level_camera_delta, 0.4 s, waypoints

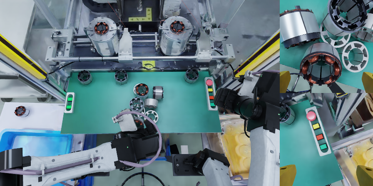R 320 567 176, 16 88 46, 94 0 -34, 74. L -19 666 95, 7 84 54, 88 -31 36, 91. Camera 944, -1 94 34, 100 1 0

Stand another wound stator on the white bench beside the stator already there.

R500500500500500500501 L498534512498500504501
